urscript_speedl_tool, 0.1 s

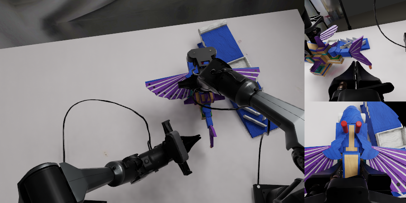R 92 693 376, -3 91 41, 100 -1 9, 31. L 59 712 199, 83 32 45, 36 31 -88, 0. Camera 843, -9 91 41, 99 10 0

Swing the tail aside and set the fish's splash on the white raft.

speedl(in_tool([0.000, 0.000, 0.000, 0.00, 0.00, 0.00]), a=5) # right
rq_move(255) # right
speedl(in_tool([0.003, 0.000, -0.010, 0.00, 0.00, 0.00]), a=5) # left
rq_move(255) # left
